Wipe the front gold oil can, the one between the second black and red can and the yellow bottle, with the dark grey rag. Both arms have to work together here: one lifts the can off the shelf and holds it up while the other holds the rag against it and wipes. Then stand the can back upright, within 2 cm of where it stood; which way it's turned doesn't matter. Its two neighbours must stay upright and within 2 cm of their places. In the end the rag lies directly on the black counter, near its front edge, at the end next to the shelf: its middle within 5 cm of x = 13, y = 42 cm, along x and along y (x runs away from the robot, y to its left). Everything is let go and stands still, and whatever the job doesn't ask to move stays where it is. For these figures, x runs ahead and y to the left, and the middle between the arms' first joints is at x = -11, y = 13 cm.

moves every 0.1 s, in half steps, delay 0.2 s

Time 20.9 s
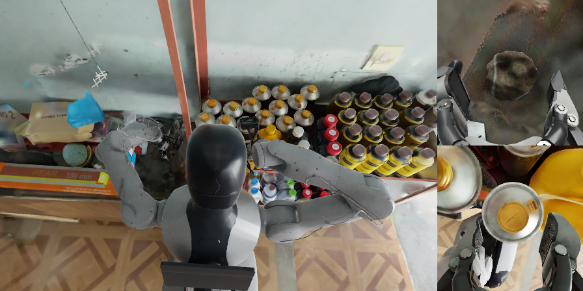C562 R536727372489583555598498521069e615678305 L438831414534593487470498405089e402716365

R501510504 L505518495
R501510504 L504514497
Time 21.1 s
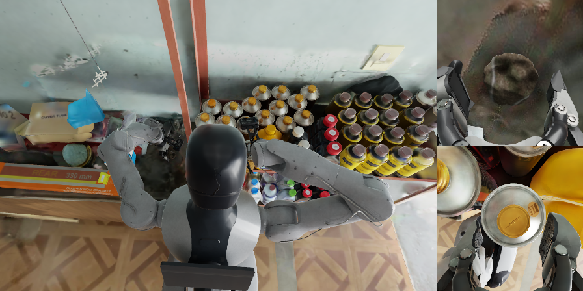C562 R537728373490583555598498521069e614677304 L438833414534593487470498405089e403717366

R501512504e486482478 L504514497
R499512504e483476472 L504514499e518500509
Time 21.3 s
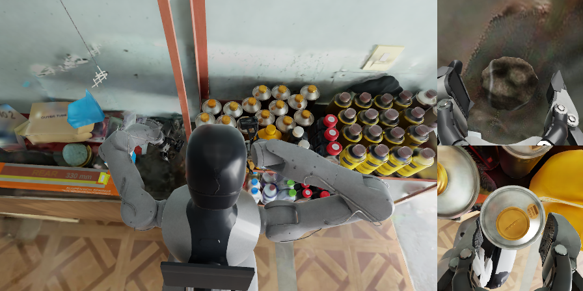C562 R536729373490583555598498521069e614676304 L438834414534593487470498405089e404718366

R505506505 L504514497e520500509
R502506502 L498508498
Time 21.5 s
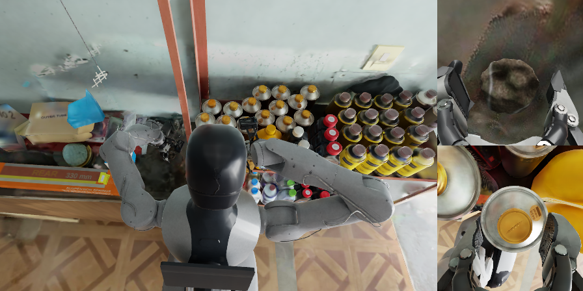C562 R536730374489583554598498521069e613675302 L439836414535593487470498405089e405719366

hold
Re492490485
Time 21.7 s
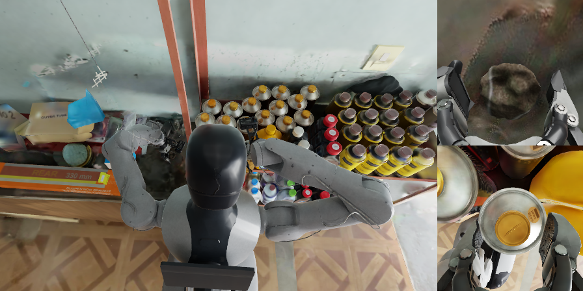C562 R536730374490583555598498521069e612674301 L439837414534593487470498405089e407719367

Re494490485
hold
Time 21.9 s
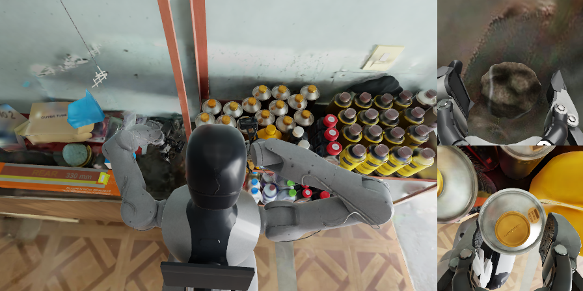C562 R536731374490583554598498521069e611673300 L439837414534593487469498405089e407719367

hold
hold
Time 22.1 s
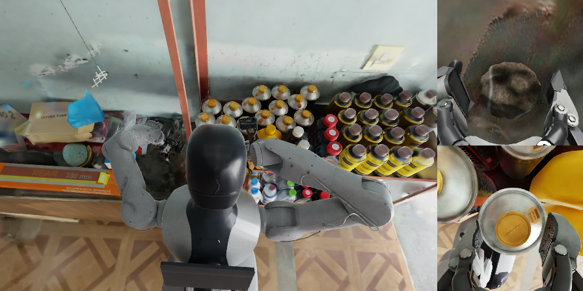C562 R537731374491583555598497521069e611673300 L439837414534593487470498405089e407719367

hold
R500500500500498502460 L500500498500500502460
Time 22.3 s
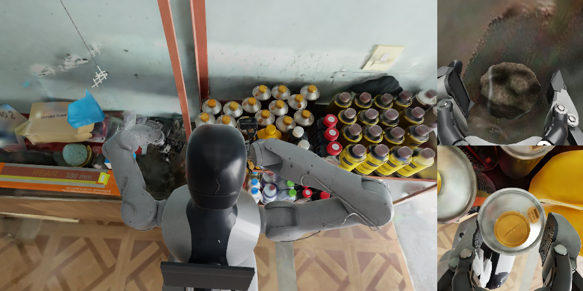C562 R536731374491583555598497521069e611673300 L439837414534593487470498405089e407719367

R500500500500500500460 L500500498500500502460
R500500500500500500460 L500500500500502500460
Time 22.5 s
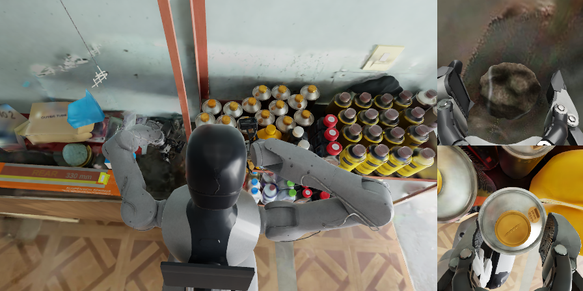C562 R536731374490583555598498521062e611673300 L439837414534593487470498405083e407719367

R500498500500500500461 L500500500500500500460
R500498500500500500461 L500500500500500500460
